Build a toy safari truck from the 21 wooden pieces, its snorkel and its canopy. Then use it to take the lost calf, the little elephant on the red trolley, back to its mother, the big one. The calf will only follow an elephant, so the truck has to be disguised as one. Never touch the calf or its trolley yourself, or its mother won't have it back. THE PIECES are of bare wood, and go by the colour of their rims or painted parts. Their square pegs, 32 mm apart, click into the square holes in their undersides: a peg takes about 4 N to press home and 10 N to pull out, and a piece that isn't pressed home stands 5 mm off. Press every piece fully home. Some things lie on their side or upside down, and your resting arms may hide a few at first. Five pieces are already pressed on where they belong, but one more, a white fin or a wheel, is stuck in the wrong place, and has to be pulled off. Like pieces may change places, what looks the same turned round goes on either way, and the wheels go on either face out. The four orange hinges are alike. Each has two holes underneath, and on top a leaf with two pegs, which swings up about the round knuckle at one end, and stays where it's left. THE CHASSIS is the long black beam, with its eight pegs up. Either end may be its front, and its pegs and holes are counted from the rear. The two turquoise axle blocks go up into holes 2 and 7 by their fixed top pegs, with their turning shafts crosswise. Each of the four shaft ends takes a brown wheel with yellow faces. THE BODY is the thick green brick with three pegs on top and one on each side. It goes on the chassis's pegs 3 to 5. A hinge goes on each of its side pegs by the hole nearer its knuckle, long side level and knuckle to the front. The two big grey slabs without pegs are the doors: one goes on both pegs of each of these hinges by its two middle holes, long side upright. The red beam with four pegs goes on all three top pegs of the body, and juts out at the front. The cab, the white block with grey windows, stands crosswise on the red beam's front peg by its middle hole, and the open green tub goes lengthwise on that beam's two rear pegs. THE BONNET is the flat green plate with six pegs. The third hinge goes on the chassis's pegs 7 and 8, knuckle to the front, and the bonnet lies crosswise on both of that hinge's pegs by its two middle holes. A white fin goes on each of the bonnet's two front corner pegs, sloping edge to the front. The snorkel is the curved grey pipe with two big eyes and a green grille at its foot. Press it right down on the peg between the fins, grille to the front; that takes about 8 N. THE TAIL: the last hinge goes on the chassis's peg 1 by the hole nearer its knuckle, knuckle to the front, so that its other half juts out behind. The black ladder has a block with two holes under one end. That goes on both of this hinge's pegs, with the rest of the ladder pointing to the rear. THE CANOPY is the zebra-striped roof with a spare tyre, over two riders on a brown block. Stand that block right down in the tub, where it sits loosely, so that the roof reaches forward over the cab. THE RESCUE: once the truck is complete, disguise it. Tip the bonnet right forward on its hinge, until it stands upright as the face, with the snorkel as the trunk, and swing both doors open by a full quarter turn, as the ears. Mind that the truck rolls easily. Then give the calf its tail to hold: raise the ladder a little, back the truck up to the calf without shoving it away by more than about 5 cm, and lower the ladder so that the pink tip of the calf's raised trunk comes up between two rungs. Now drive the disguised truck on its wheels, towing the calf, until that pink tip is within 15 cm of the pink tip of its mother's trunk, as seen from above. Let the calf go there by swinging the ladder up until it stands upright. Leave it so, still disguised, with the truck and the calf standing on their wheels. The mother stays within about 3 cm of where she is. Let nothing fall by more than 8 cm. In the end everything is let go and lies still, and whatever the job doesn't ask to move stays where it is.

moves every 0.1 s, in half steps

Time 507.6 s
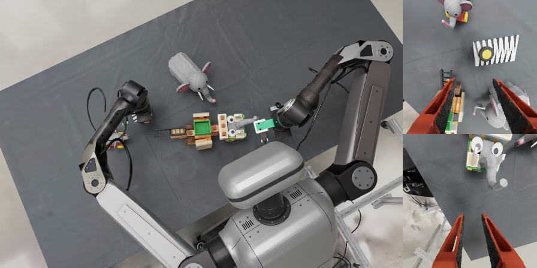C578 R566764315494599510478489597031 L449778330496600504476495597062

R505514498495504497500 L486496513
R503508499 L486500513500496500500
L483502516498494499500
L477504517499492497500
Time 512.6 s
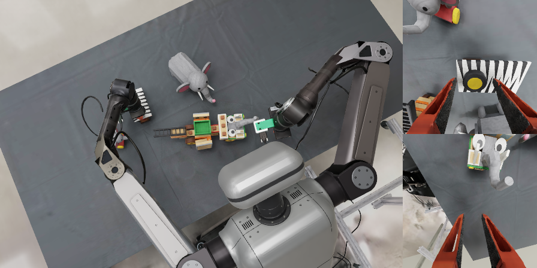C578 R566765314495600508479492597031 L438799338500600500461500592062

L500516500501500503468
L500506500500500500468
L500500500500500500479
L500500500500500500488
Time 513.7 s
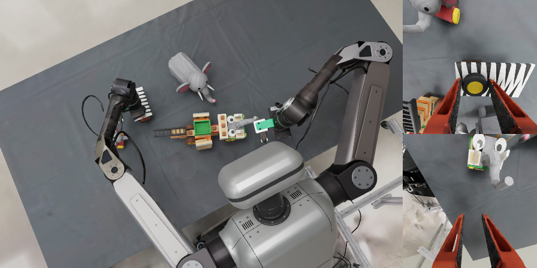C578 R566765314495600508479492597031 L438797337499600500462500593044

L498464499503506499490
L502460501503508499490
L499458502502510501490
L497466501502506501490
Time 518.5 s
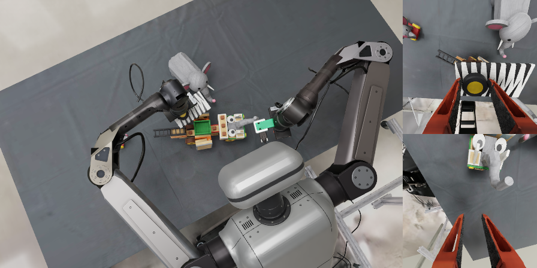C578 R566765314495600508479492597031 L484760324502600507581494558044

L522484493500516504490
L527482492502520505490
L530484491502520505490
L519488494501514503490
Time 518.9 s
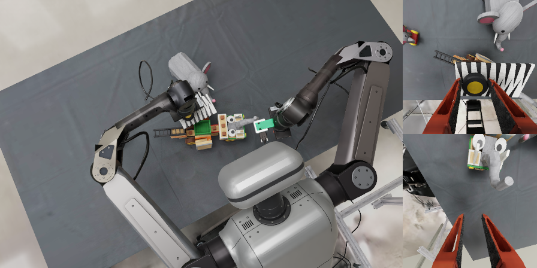C578 R566765314495600508479492597031 L489758322500600507588496546044

L519488494501514503490
L520486493500516504490
L526484489500520504490
L528486490500520504490
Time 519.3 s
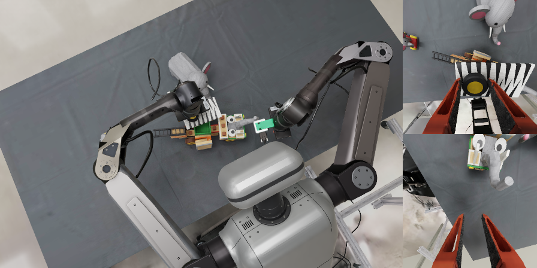C578 R566765314495600508479492597031 L493757321500600507593498536044

L517490493500512504490
L516492495498512504490
L517492493498516504490
L519492494498516504490
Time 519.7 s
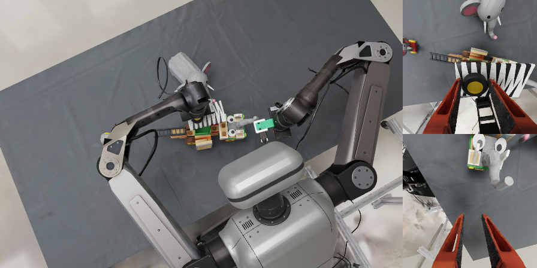C578 R566765314495600508479492597031 L497756320499600506596499526044

L517492493498514504490
L515492492498512504490
L512492495499510502490
L509498496499508502490
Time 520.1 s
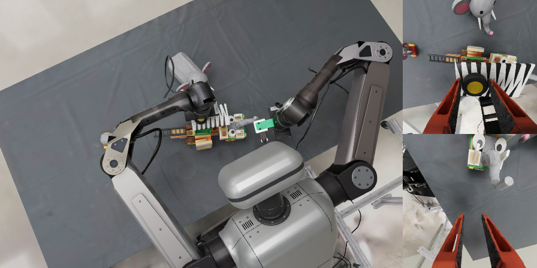C578 R566765314495600508479492597031 L500756319499600505598501519044

L506502497497508501490
L506506497496508500490
L506506497496506500490
L504506497496504500490
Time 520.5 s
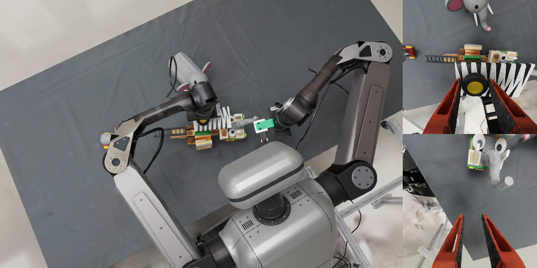C578 R566765314495600508479492597031 L502757318499600503599500514044

L504504497
L501504498497504501490
L501502498
L501502498497502501490
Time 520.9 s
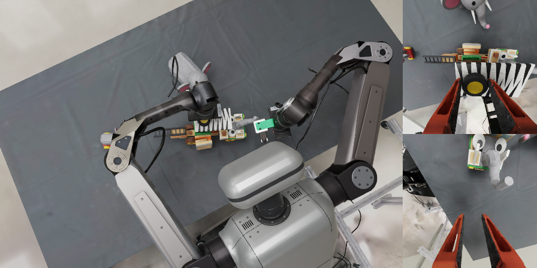C578 R566765314495600508479492597031 L503758318500600501599500511044

hold
L498500499
L498500499
L498502499
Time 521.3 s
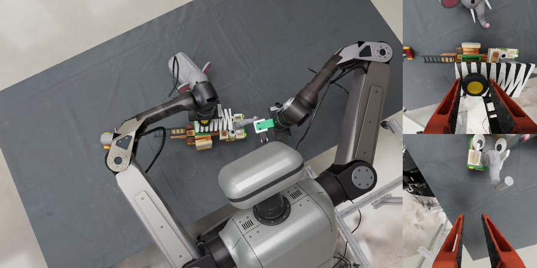C578 R566765314495600508479492597031 L503759318500600500599500510044

L497502501
L496502500
L496502500
L496504500
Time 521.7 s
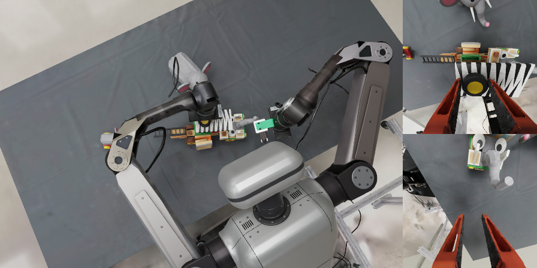C578 R566765314495600508479492597031 L503760317500600500599500510044

L496504500
L496502500
L497502501
hold
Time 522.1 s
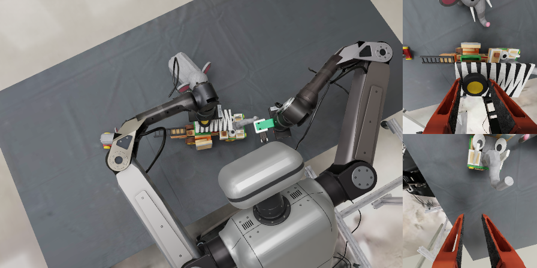C578 R566765314495600508479492597031 L503761318500600500599500510044

hold
L496498500
L496498500
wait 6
L497500501
L497502501503500499490
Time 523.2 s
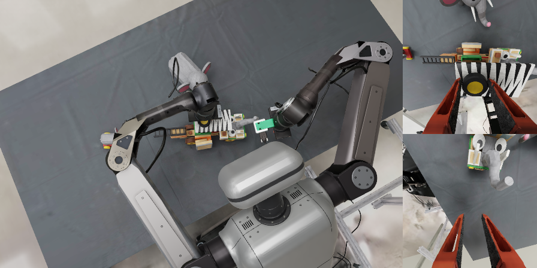C578 R566765314495600508479492597031 L503761318500600500599500510044

L497504501
L496506498
L498508499
L501508498
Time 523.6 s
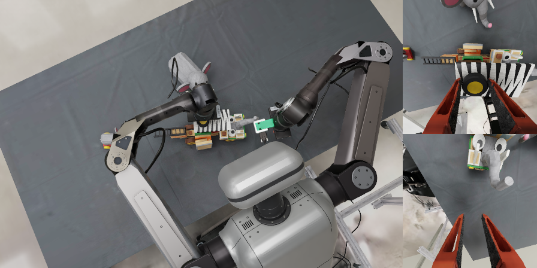C578 R566765314495600508479492597031 L502762318499600501599501510044

L500508500501500498490
L501508498
L501508498
L503506499
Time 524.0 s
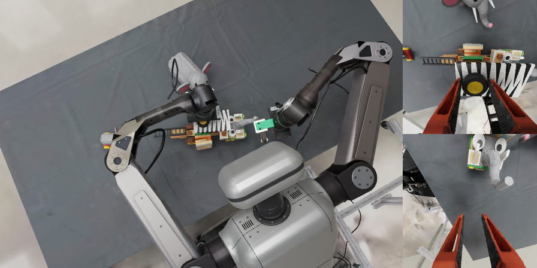C578 R566765314495600508479492597031 L502763318499600501599501510044

L502504501
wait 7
L501500498
L503500499
hold
hold
hold
hold
L501502498
L499504497
L501504498
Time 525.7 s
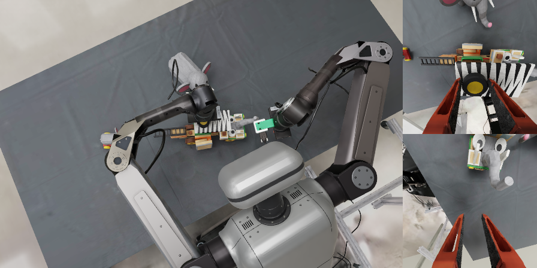C578 R566765314495600508479492597031 L502764318500600501599500510044

L500504500
L499504502
L500506500
L500506500
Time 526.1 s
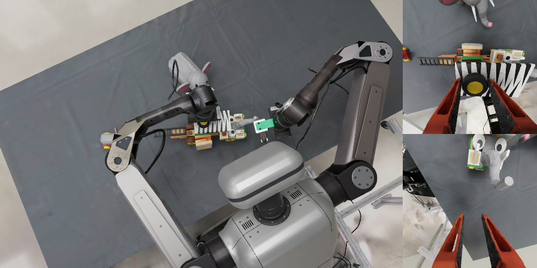C578 R566765314495600508479492597031 L502765318500600501599500510044

L498506499
L500506500
L500506500
L498506499
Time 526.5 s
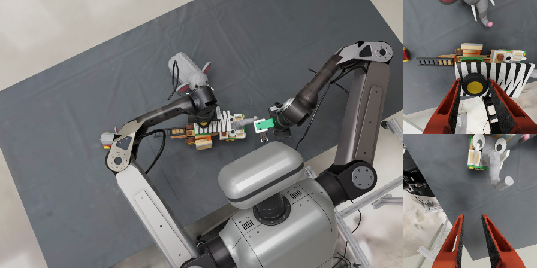C578 R566765314495600508479492597031 L503766318500600501599500510044

hold
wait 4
L500504500
L500506500
L500508500
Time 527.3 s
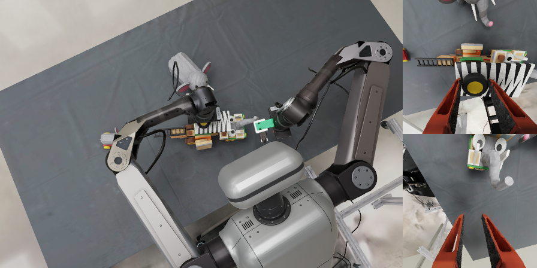C578 R566765314495600508479492597031 L503767318500600502599500510044

L500506500
L498506499
L498506499
L498506499
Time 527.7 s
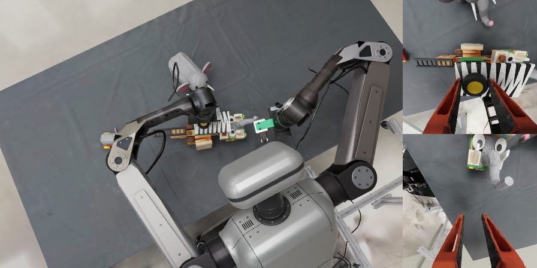C578 R566765314495600508479492597031 L503768318500600502599500510044

L498506499
L498504499
L498504499
L498504499
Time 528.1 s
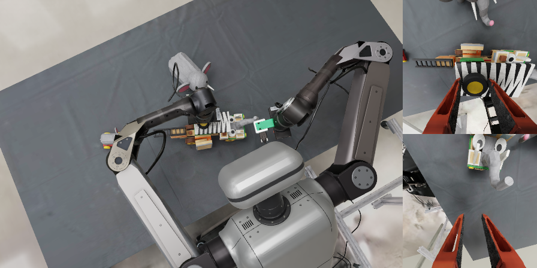C578 R566765314495600508479492597031 L502769318500600502599500510044

L498506499
L498506499
L498504499
L498504499
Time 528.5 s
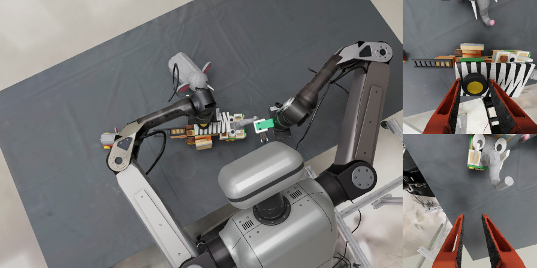C578 R566765314495600508479492597031 L502770318500600502599500510044

L498504499
L498504499
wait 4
R496488503504498505500 L497502501500500500515
R493478505510494507500 L500502500500500500515
R490472506511492508500 L501502498498500499511
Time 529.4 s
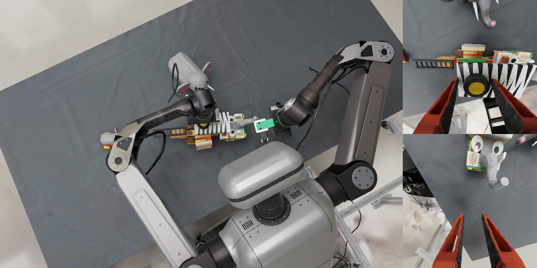C578 R566764315493599510478489597031 L502770318500600502599500511056

R483472507509494509506 L504492497
R477476508508496511506 L504486497
R475478509506498510500 L504480497
R472478510507498508500 L503478499
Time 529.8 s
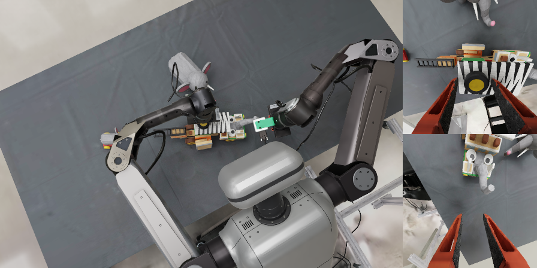C578 R562760316487598514477484596036 L502768318499600502599500511056

R473478508505496507500 L504480500
R469484511501498507500 L499480497500500500500
R469492511499502506500 L496478495502500501500
R468496510497504505500 L491476495504502500500
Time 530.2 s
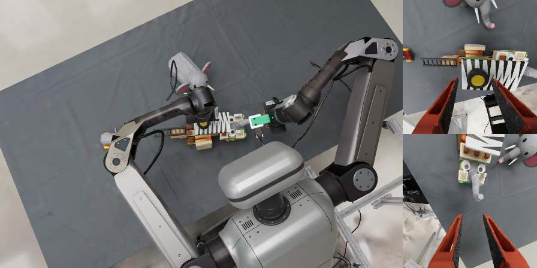C578 R558758318484598514478482596036 L501765318499600503599501511056

R467498507495504504500 L489478494
R466498509495504504500 L489478494502500501500
R468500508495504504500 L492480494502500501500
R472506505494504503500 L487488491501498498500
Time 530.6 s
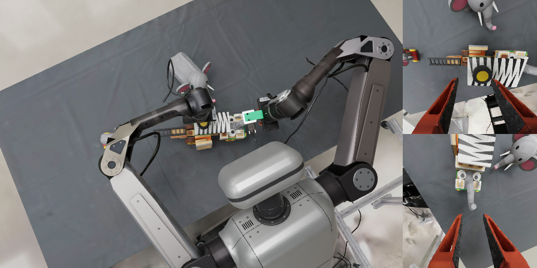C578 R551757320481597512483485597036 L498761317497600505599502510056

R478510504492504502500 L478496490
R480514503493504501500 L472500489499494497500
R481516501493504501500 L474500489499494497500
R481516501493504501500 L476502489497494496500
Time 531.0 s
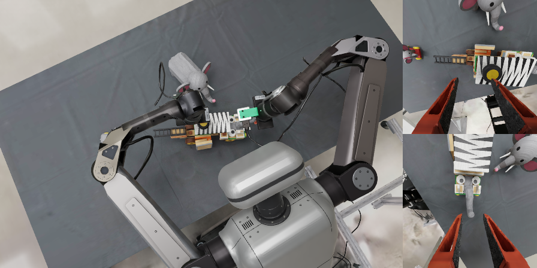C578 R548759321480598508486489598036 L492760315497600506599502514056

R481516501491504500500 L474502489497492496500
R483512502493502501500 L478502490497494496500
R487516500493502501500 L481504490497494496500
R492518498494502499500 L481508490497494496500
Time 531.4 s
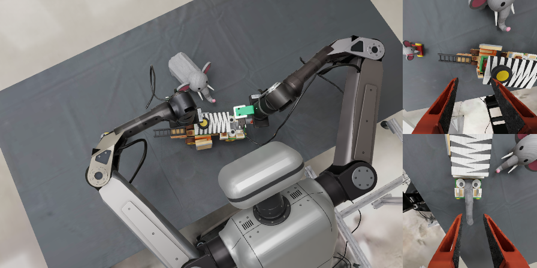C578 R545762322480598504489494599036 L487761314498600505598501518056

R492518498492504498500 L481508490497494496500
R492516498494502499500 L482506491497494496500
R493514496494502499500 L486504492497494496500
R495514497 L489504492497496496500
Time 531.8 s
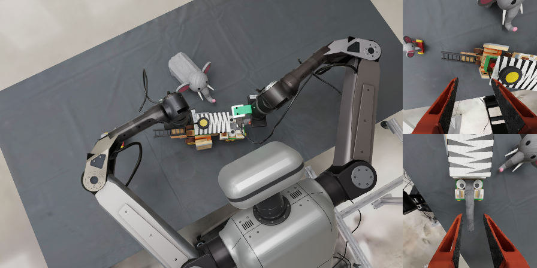C578 R545764322481598501491497600036 L483762313499600504598500522056

R495512497496502500500 L489504492497496496500
R495510497 L490504493
R495506497 L496504495
R496506500 L498504495499498497500
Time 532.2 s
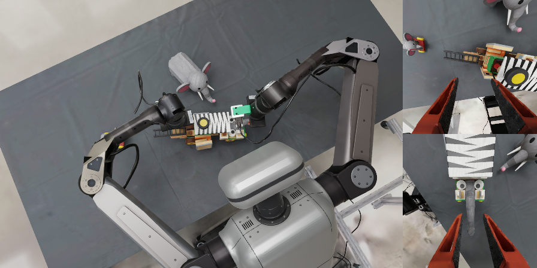C578 R544766322482598499492499600036 L480763312500600503597499525056

R496506500 L498504495499496497500
R496508498 L496502495
R496508498 L496502495497498496500
R496506498 L497502496
